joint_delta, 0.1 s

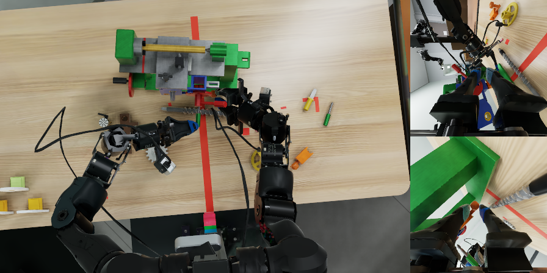R joints 27 -2 15 39 76 -20 -47, 396 -52 69, 55 63 -55, -73 4 -69, 18. L joints -39 -36 67 62 47 14 -51, 309 15 164, 13 -94 -32, -10 31 -94, 11. Camera 175 0 1470, 8 -1 -100, -9 -100 0

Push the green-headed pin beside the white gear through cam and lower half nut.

R474485511540509502508482 L500500500500500500500489
